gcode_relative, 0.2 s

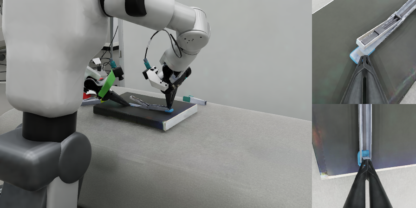R 311 -106 52, 30 24 -92, 95 -10 28, 0. L 318 50 28, 53 -64 -55, -77 -63 0, 0. Camera -714 -664 424, 82 48 -30, 51 -86 0

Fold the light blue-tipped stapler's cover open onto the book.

T1 G91 G1 X-0.4 Y-0.2 Z-2.6
T2 G91 G1 X0.5 Y-0.9 Z-0.8
